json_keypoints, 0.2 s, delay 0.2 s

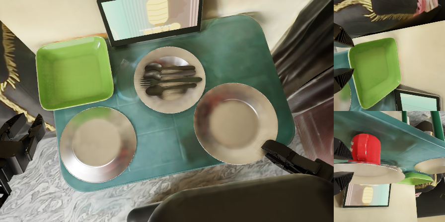R 188 -216 114, 74 57 -35, 29 18 94, 20. L 367 331 135, 78 -24 -58, -27 -96 3, 36. Camera 149 43 783, 26 -5 -96, -20 -98 0
{"right": {"points": [99.1, -284.9, 155.5, 182.4, -219.9, 95.3, 194.2, -212.5, 132.9]}, "left": {"points": [273.4, 359.7, 205.6, 359.1, 304.7, 136.3, 374.0, 358.2, 134.6]}}

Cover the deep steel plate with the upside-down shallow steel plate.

{"right": {"points": [66.4, -310.2, 168.7, 149.8, -245.3, 108.4, 161.6, -237.8, 146.3]}, "left": {"points": [293.7, 299.9, 176.4, 349.2, 220.0, 98.9, 387.1, 273.3, 98.6]}}
